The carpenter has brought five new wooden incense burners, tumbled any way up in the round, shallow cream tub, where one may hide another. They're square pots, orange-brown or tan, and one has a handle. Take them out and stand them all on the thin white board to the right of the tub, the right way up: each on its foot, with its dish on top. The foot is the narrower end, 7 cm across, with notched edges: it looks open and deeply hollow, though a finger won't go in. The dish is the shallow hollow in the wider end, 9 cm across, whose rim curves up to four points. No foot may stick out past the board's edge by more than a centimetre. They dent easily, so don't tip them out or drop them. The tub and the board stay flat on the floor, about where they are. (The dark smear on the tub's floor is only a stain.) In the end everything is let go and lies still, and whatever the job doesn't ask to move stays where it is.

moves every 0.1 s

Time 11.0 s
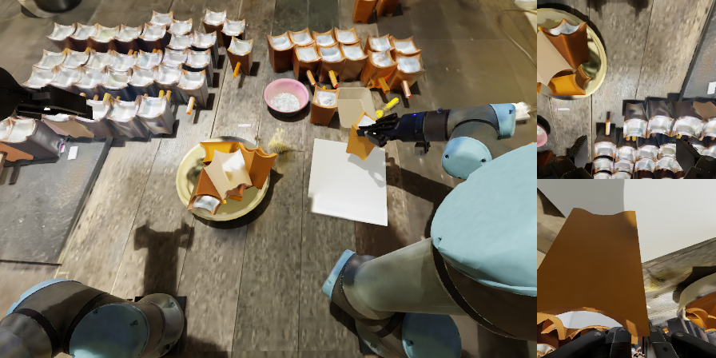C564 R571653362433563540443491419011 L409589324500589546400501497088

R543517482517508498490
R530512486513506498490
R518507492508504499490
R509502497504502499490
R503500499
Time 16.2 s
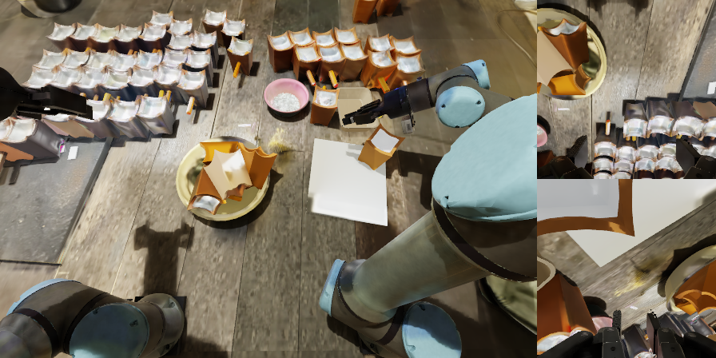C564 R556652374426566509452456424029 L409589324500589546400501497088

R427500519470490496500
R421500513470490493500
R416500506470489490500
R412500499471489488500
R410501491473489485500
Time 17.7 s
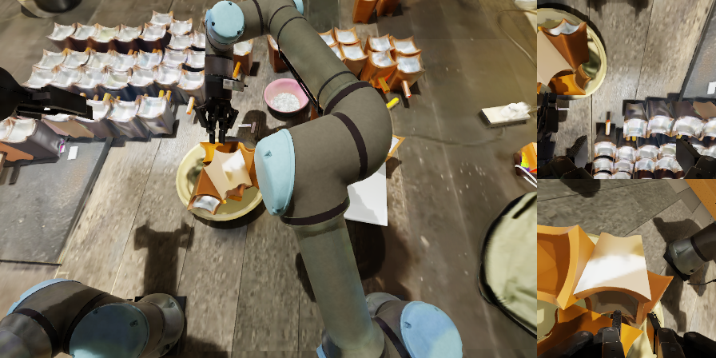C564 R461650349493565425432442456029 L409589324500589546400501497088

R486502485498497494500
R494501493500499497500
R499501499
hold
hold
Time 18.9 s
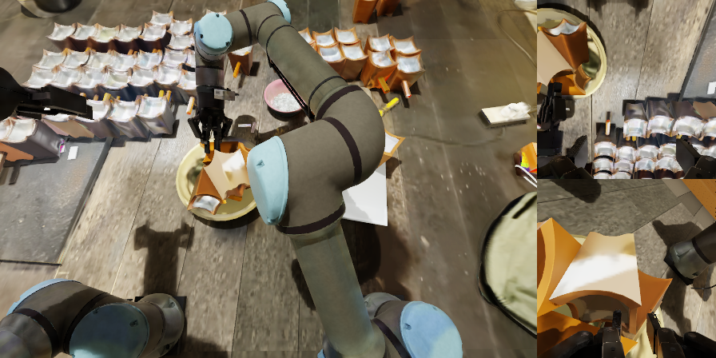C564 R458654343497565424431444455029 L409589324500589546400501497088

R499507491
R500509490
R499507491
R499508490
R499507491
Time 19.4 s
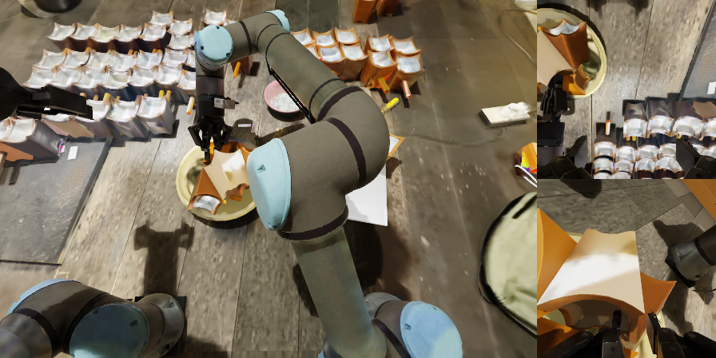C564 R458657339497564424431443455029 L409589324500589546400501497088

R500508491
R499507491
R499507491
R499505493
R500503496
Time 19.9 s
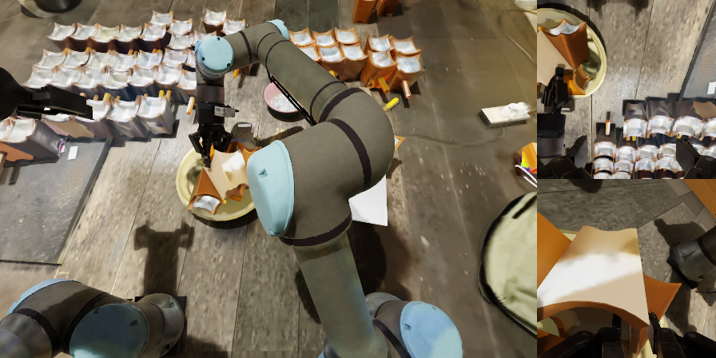C564 R458660335497564424431443455029 L409589324500589546400501497088

hold
R499499500501500500472
R499499500501500500472
R500499500500500500472
R501500500500500500487
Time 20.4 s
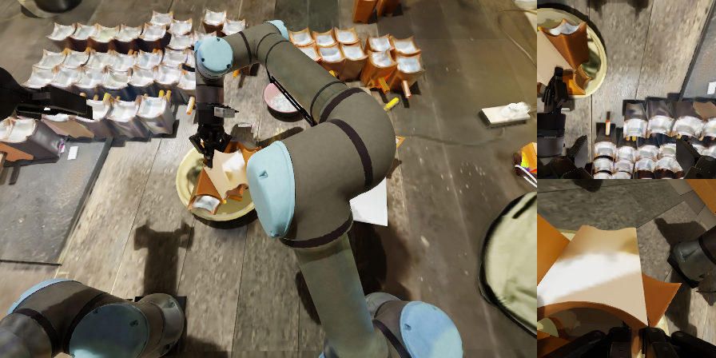C564 R458660335497565424431444455011 L409589324500589546400501497088

R500500500500500500490
R500501501500500500490
R500500500500500500490
hold
hold
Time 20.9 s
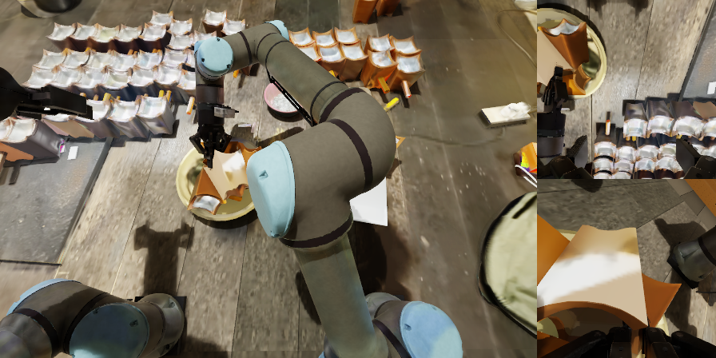C564 R458660335497565424431444455011 L409589324500589546400501497088

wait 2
R500495497
R500491494
R500483488
R499478484
R500471479
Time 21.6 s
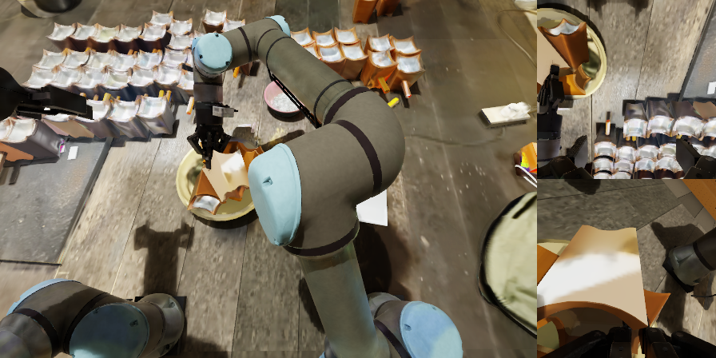C564 R458655331497565424431444455011 L409589324500589546400501497088

R500467477
R500458477
R500452479
R505460487503505497490
R510472494506509494490
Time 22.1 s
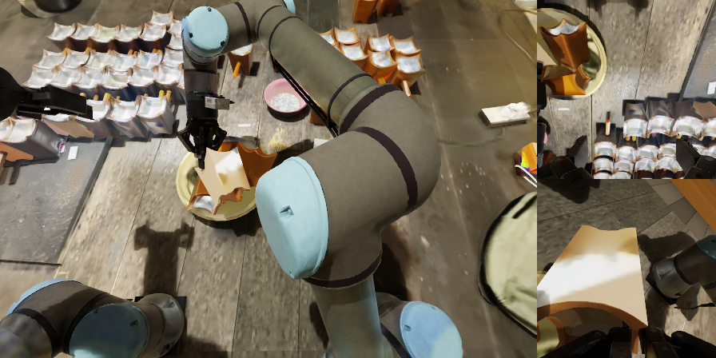C564 R459638323496566425429446456011 L409589324500589546400501497088

R512485500509514490490
R512488501510514489490
R511491500510515489490
R512492500510515490490
R512492501510516490490
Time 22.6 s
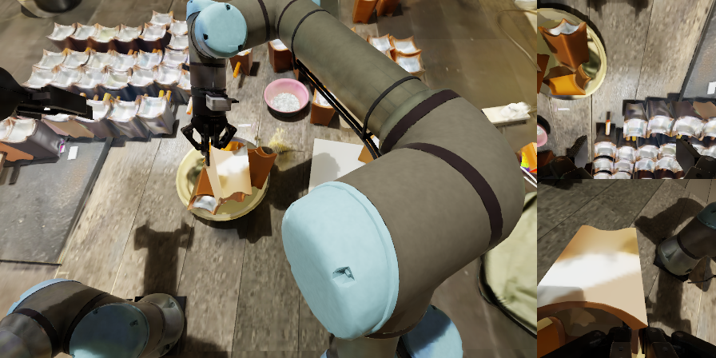C564 R464633323492578438412465467011 L409589324500589546400501497088

R512492501511515489490
R512492500510515489490
R512492500510515489490
R512492500510515489490
R512492500511515489490
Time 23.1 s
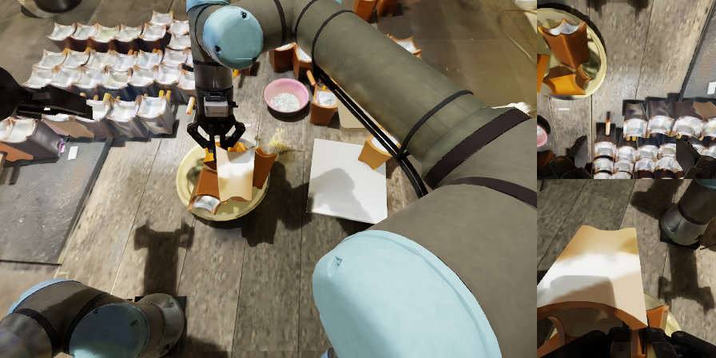C564 R469630324493587451403483484011 L409589324500589546400501497088

R512492499511515489490
R512492499510515489490
R512492500510515489490
R512492500510515489490
R507494500507510493490
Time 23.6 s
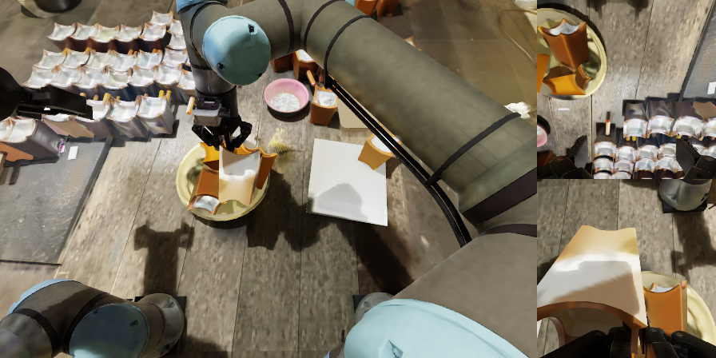C564 R475627324500595468400502508011 L409589324500589546400501497088

R503497499503504497490
hold
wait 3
R505503502501502499490
R521512511504506495490
R545525522508513489490
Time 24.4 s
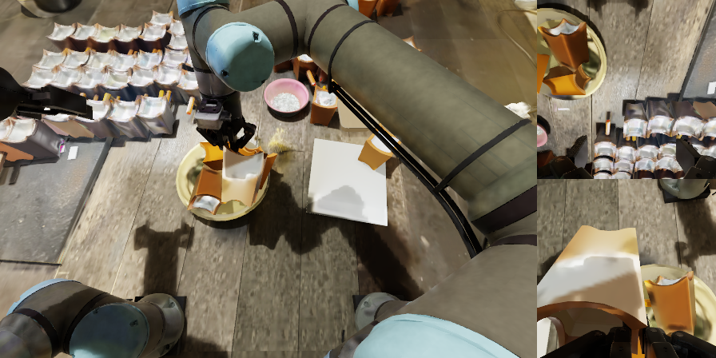C564 R480629326502596473401507514011 L409589324500589546400501497088

R571536531512520484490
R592543534515527480490
R610546532519532476490
R622545524521535474490
R630541512524537473490
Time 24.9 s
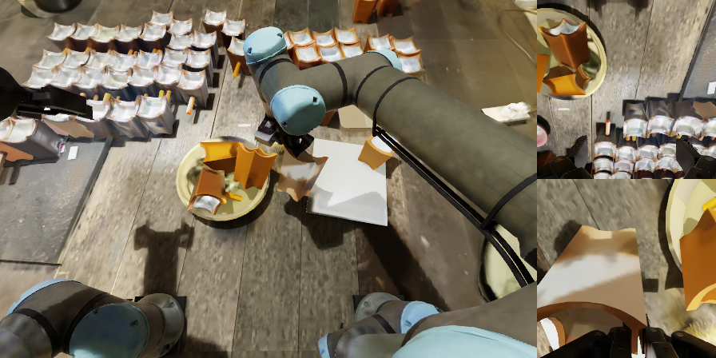C564 R525648339528596492424527559011 L409589324500589546400501497088

R631533499525537473490
R625525485526536473490
R613517474524534475490
R598511466523530478490
R580505465520525481490
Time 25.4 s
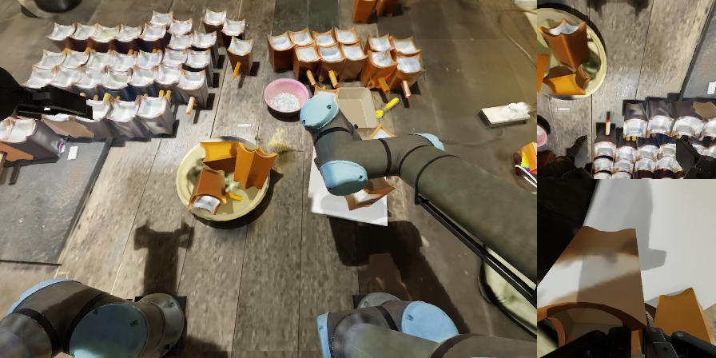C564 R576658331562578503476516596011 L409589324500589546400501497088

R558501468516518485490
R535499479510512491490
R515499490504505496490
R505500498
hold
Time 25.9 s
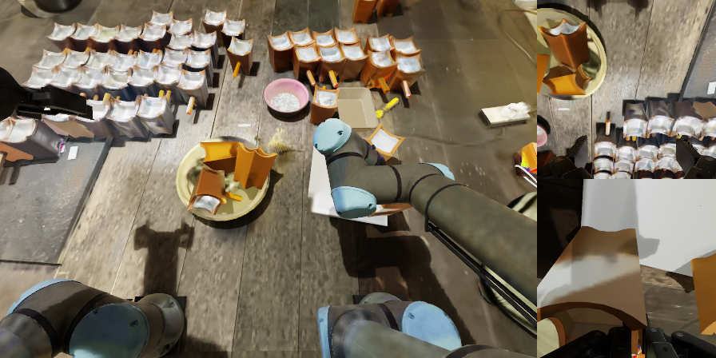C564 R588658324570571502490506599011 L409589324500589546400501497088

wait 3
R500505500
R500509500
R500513500
R500512500
R500510500500501500490
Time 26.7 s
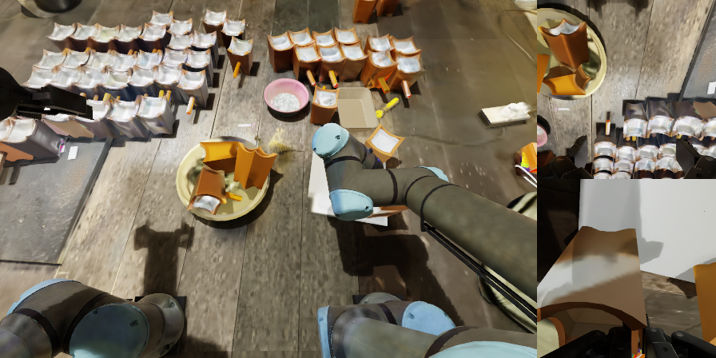C564 R589662324571571502491506599011 L409589324500589546400501497088

R500508500
R500506500
R500505501
R500503500
R500502500
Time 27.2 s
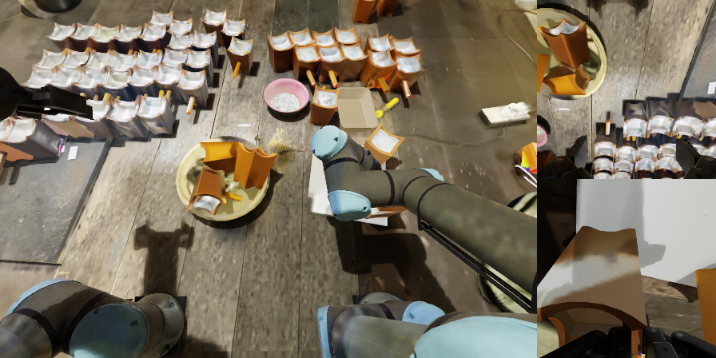C564 R588664324571571502491506599011 L409589324500589546400501497088

R500501500500500500518
R500501500500500500518
R500500500500500500518
R500500500500500500509
hold
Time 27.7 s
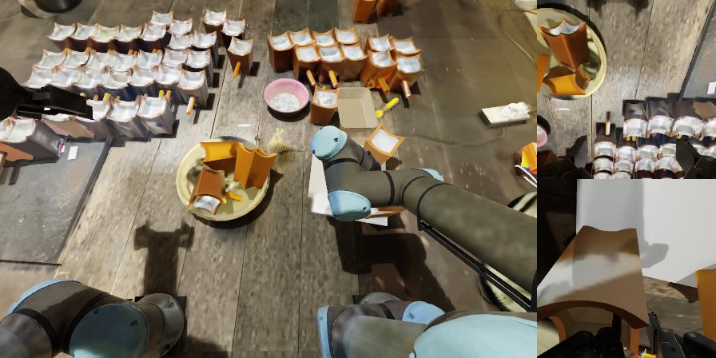C564 R589665324571571502491506599029 L409589324500589546400501497088

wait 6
R500495500
R500490500
R500483500
R500480500
R500478500
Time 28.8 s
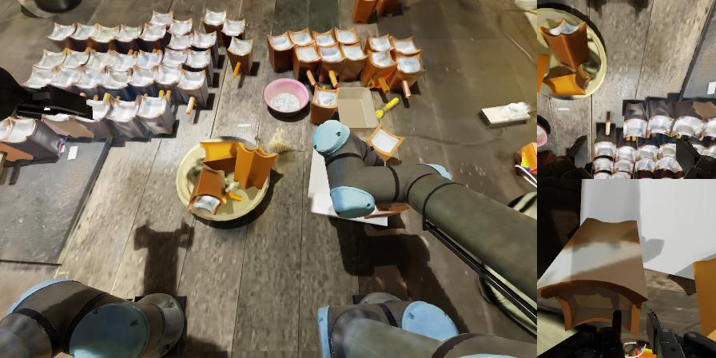C564 R589659324571571502491507599029 L409589324500589546400501497088

R500478500
R500486500
R500494500
hold
hold
R496500503499500501500
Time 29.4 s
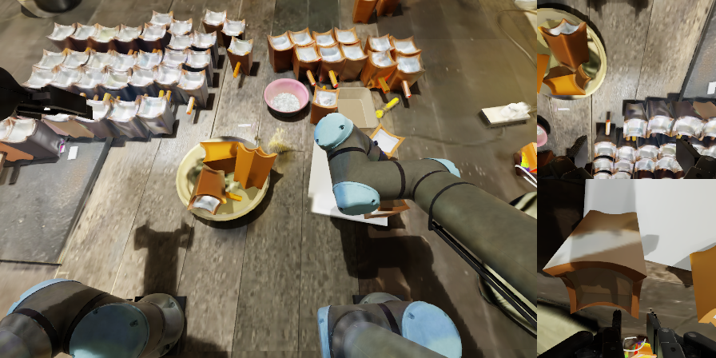C564 R589654324571571502491506599029 L409589324500589546400501497088

R486501512497498503500
R471502525493494507500
R454504536489491511500
R439503542486489514500
R424503543484488515500
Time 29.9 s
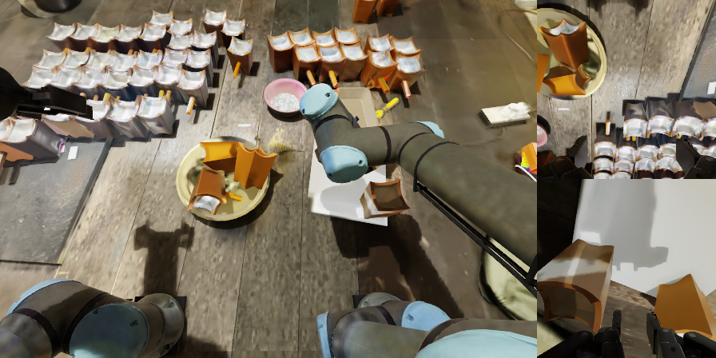C564 R574655335562579499481516597029 L409589324500589546400501497088

R413502539482486516500
R405501533481486517500
R401500525481487517500
R401498517481488516500
R405497508482489514500
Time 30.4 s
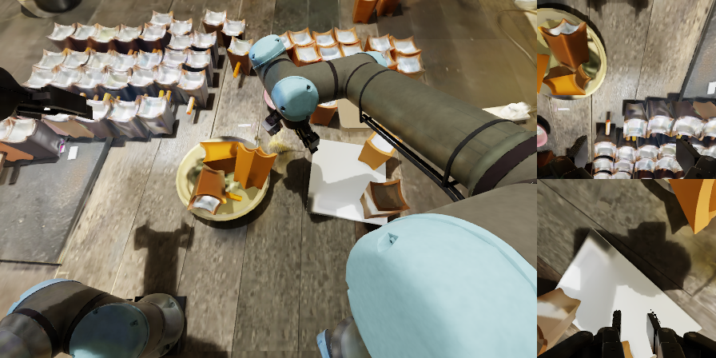C564 R532655349542590485456534583029 L409589324500589546400501497088

R413496501483490513500
R426496496486492511500
R444496494489494508500
R465498494493496505500
R484500497497498502500
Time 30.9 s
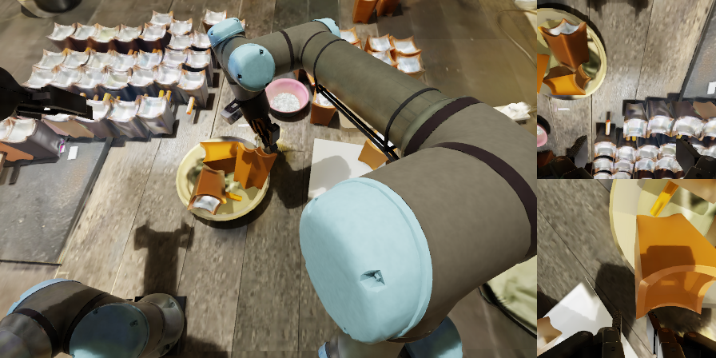C564 R502653348530591470441542569029 L409589324500589546400501497088

R495501499
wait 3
R499504499
R499508498
R499511497
R499512497499500500500
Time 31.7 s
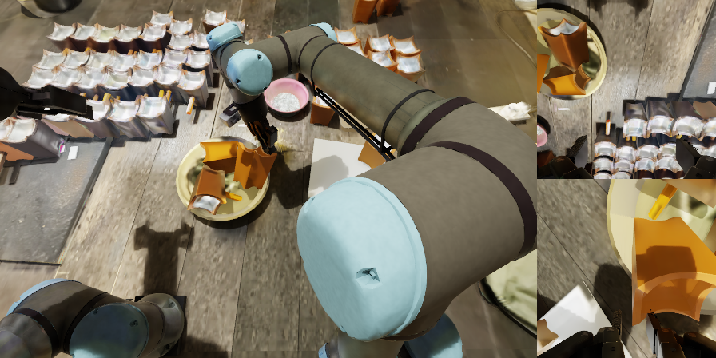C564 R501656348530591470440542568029 L409589324500589546400501497088

R498511496
R498511495
R497510494
R497509493
R496509492
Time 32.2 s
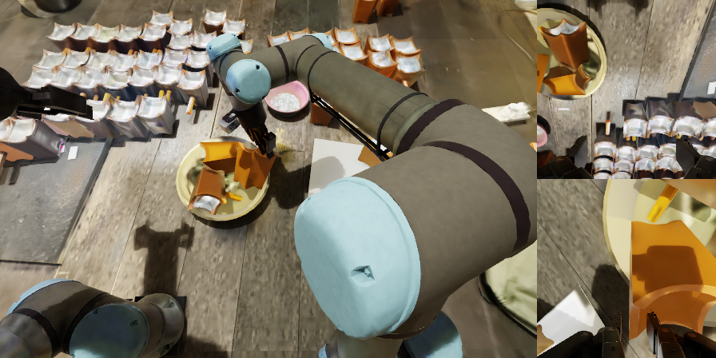C564 R500660345530590470440543568029 L409589324500589546400501497088

R496508491
R497506493
R497505494
R499502497
R499500498
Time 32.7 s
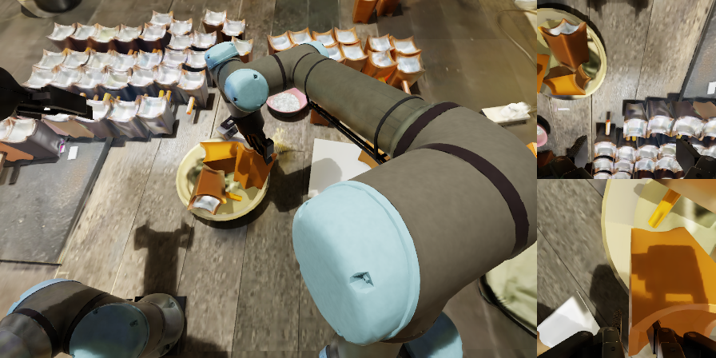C564 R498663343530590469440543568029 L409589324500589546400501497088

R500499499500500500472
R500499499500500500472
R500499499500500500473
R500499499500500500488
R500499500500500500490
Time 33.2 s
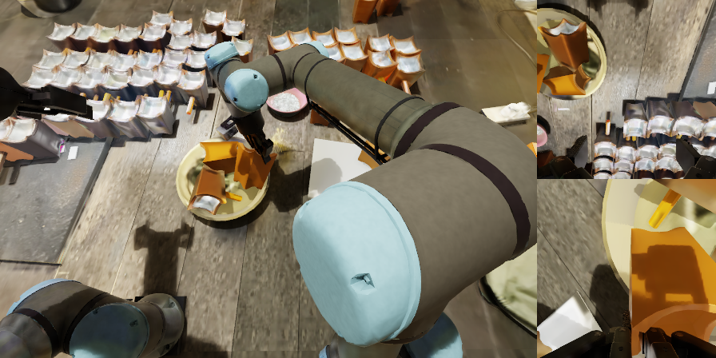C564 R498662343530590469440543568011 L409589324500589546400501497088

R500500500500500500490
R500500500500500500490
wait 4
R500495500
R500489500
R500480500
R500476500
R502469500
R505465499
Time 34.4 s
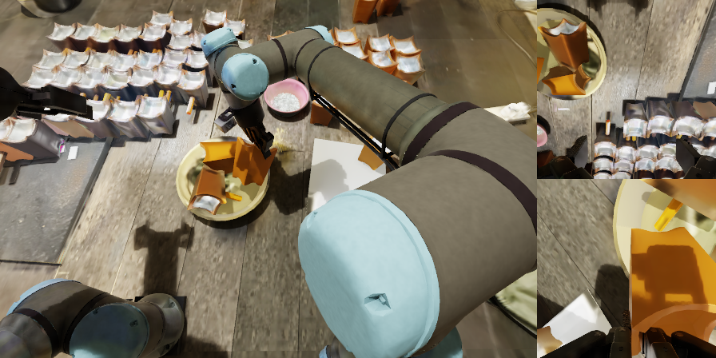C564 R499653343530590469440543568011 L409589324500589546400501497088

R512467499501505496490
R518473498503511492490
R523480498505516489490
R524482497505517490490
R526484498505517490490
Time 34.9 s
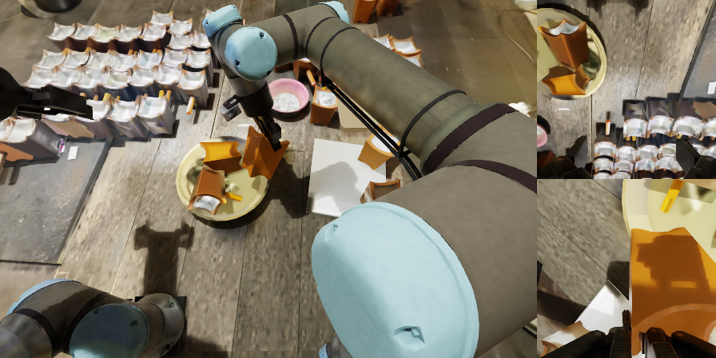C564 R507642342535588468460545580011 L409589324500589546400501497088

R526484497505517490490
R525485497505516490490
R523486496504515490490
R514491498502509494490
R506496499501504497490
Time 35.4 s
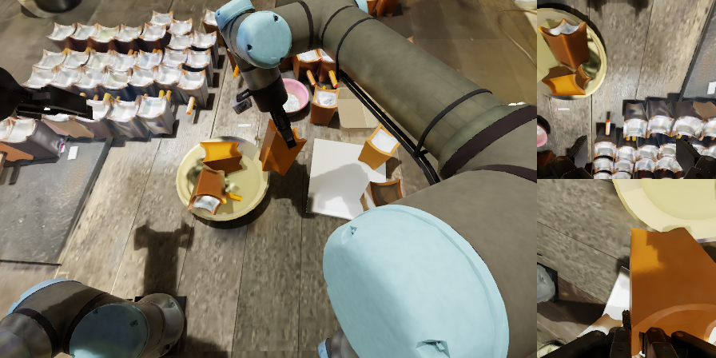C564 R516636340540585466483543588011 L409589324500589546400501497088

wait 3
R503501501500501499490
R510504501501505497490
R519509502503511494490
R529515502505518491490
R536518502506522488490
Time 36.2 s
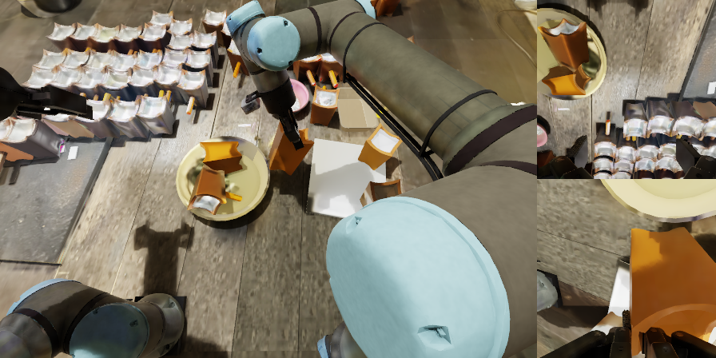C564 R523640341541584463500540592011 L409589324500589546400501497088

R543520500507526486490
R546522498508528484490
R550524496508530482490
R550523494509530481490
R550522492508529481490
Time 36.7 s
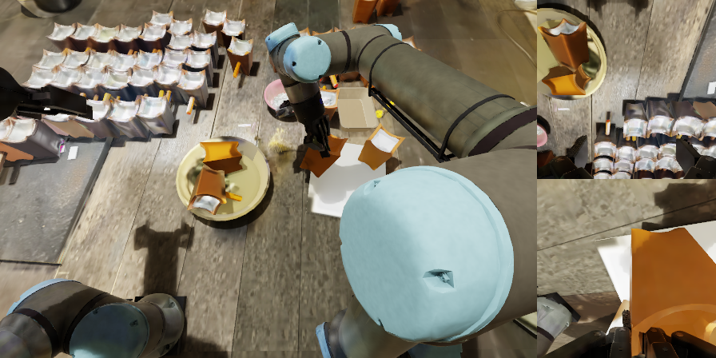C564 R544649340544578455549522584011 L409589324500589546400501497088

R547522489508528482490
R543519488507526483490
R538518487507523484490
R531514489506518486490
R524510491504514489490
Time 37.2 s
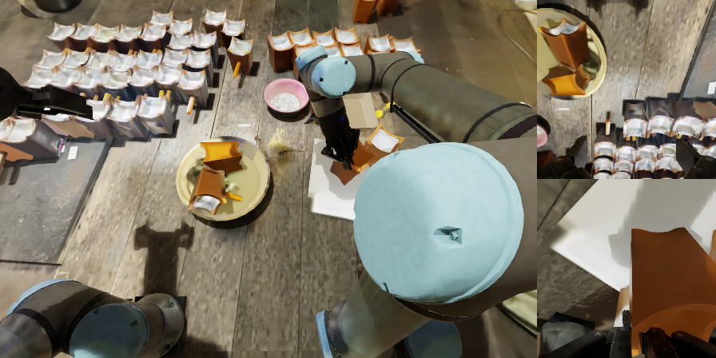C564 R560657335545572447577499564011 L409589324500589546400501497088

R514506494502509494490
R507503497501504497490
R502502498
hold
hold
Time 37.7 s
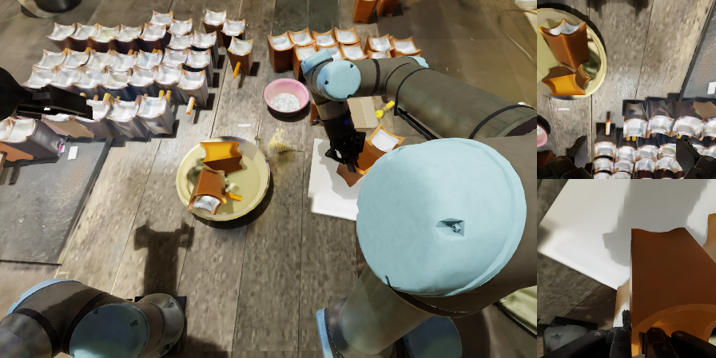C564 R564658333545571445581493558011 L409589324500589546400501497088

hold
R500505500
R500509500
R500512501
R500513500
R500511500
R500510500
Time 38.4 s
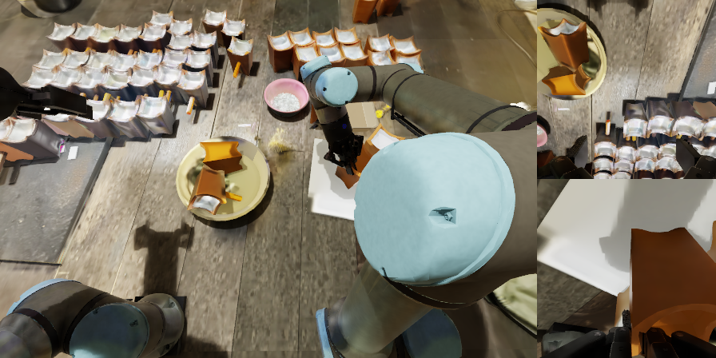C564 R564663333545571446581493558011 L409589324500589546400501497088

R500507500
R500506500
R500504500
R500503500
R500502500500500500518
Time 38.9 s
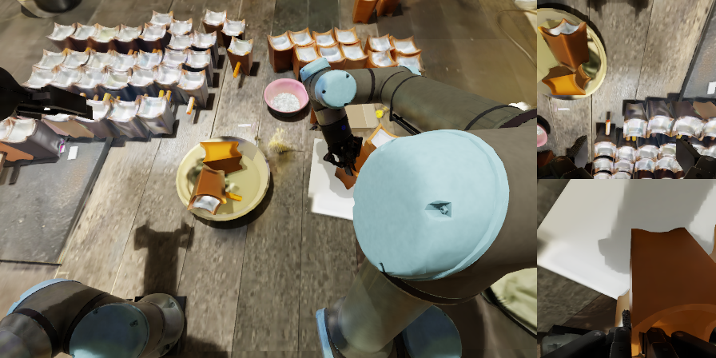C564 R564664334545571446581493558011 L409589324500589546400501497088

R500502500500500500518
R500501500500500500518
R500501500499500500510
hold
hold
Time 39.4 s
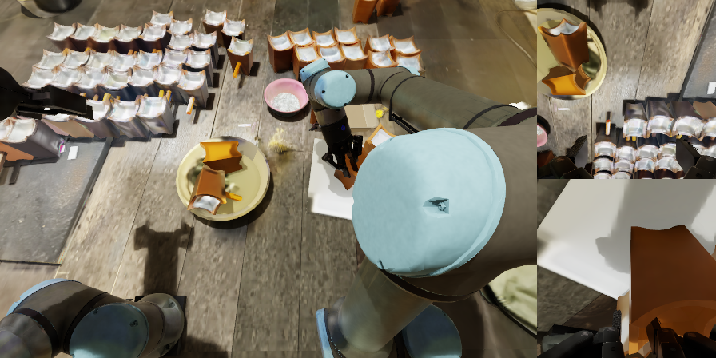C564 R564665333545571445581493558029 L409589324500589546400501497088

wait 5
R500495500
R500490500
R500483500
R500479500
R500477500
